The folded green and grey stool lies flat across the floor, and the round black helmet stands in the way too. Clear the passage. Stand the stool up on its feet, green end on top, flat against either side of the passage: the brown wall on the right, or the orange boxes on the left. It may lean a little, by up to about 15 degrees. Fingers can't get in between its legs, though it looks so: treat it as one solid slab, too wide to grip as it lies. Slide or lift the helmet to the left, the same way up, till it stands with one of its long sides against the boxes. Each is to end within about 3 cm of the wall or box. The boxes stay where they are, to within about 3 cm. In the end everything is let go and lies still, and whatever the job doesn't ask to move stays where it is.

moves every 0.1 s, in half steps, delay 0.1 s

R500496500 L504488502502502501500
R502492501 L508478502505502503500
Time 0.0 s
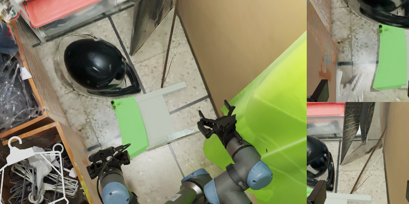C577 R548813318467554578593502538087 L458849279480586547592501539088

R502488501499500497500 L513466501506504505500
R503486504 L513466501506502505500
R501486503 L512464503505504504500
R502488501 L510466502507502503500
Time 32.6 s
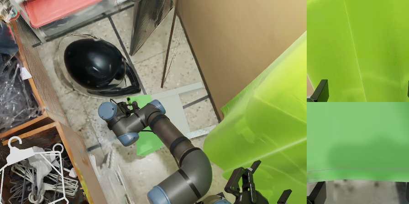C577 R474949329525597506523500403087 L569719260561533572573514433088

R513500501502500492500
R511500501501500494500
R508500502501500494500
R508500502501498494500
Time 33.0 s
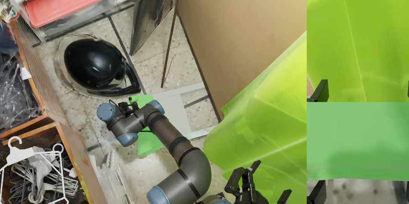C577 R476949329530595507523500403087 L569719260561533572573514433088

R506500501503498495500
R506500501
R506500501
R506498501
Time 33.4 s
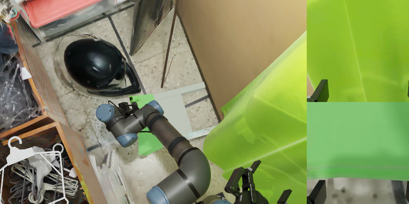C577 R477949329532594508524500403087 L569719260561533572573514433088

R508498502501500498500
R506498501
R508498502
R506498501
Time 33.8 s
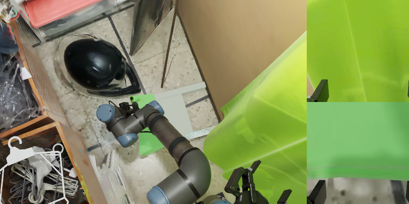C577 R478949329533594508524500403087 L569719260561533572573514433088

R508498502
R505496503
R506498501
R506496501
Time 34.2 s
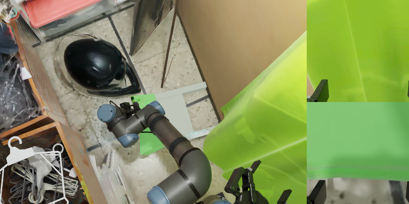C577 R479949329533594508524500403087 L569719260561533572573514433088

R506498501
R505496503
hold
hold
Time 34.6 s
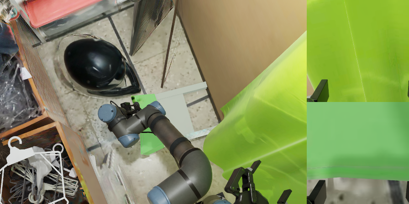C577 R480949329533594508524500403087 L569719260561533572573514433088

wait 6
R497500488
R493500477499498497500
R489500466
R488500468500496500500
R493500468
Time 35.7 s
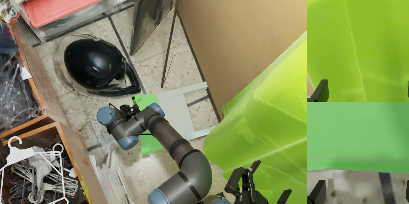C577 R479949326534594508525499403087 L569719260561533572573514433088

R497502468499496502500
R501502465
R501500465500496500500
R501500465
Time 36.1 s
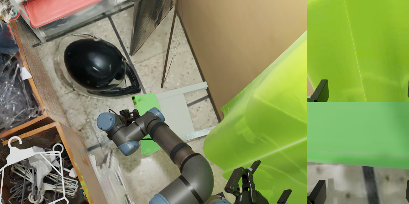C577 R479949320533594508526499404087 L569719260561533572573514433088

R499500469
R500500476
R501500478500498500500
R505500480
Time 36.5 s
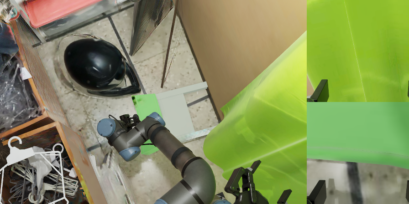C577 R480949315533594509527500404087 L569719260561533572573514433088

R506500478500496500500
R505500480
R504500482
R502500486
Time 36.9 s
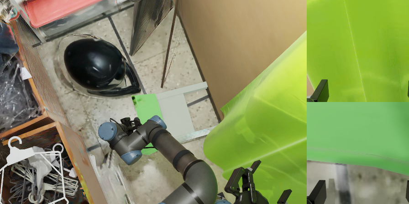C577 R481949311533594510529500404087 L569719260561533572573514433088

R501500489
R503500495500498500500
R506500496
R510500498
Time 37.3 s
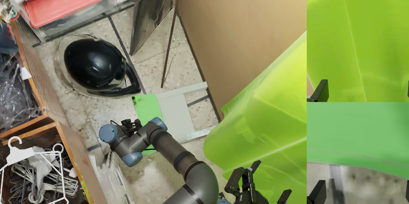C577 R482949310533594510529499404087 L569719260561533572573514433088

R507502499501498503500
R505502498
R504500497
R503500495500498500500
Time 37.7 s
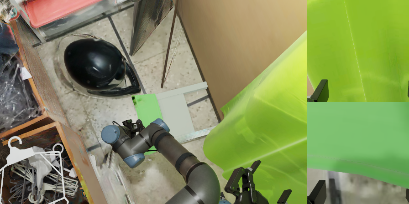C577 R483949310532594511531500405087 L569719260561533572573514433088

R503500495
R503500495
R503500495500498500500
R503500495
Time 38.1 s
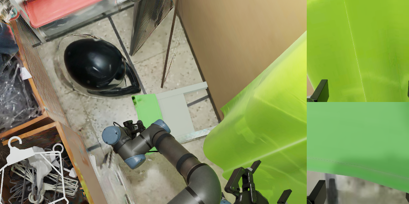C577 R484948309532594511531500405087 L569719260561533572573514433088

R503502495
R503502495500498500500
R503502495
R503502495
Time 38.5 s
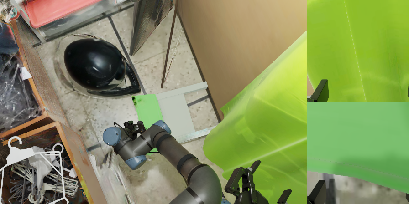C577 R485948308532594511532500405088 L569719260561533572573514433088

R503502495500498500500
R502502496
R503502495
R503502495498498499500
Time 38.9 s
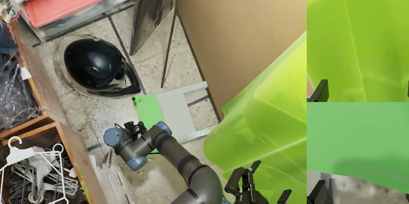C577 R486948308532594512533500406088 L569719260561533572573514433088

R503502495
hold
hold
hold
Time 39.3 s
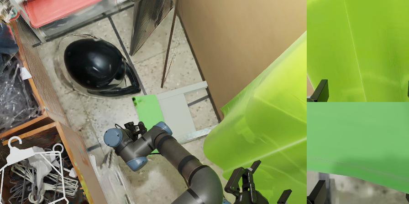C577 R486948307532594512534500406088 L569719260561533572573514433088

hold
R503500499
R505500498500498500500
R507500499
R508500502
R507500503500498500500
R505500503
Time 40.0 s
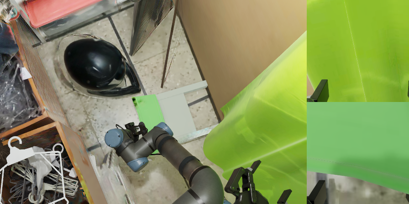C577 R487949307532594512535500406088 L569719260561533572573514433088

R505500503
R500500500
R500500500
hold
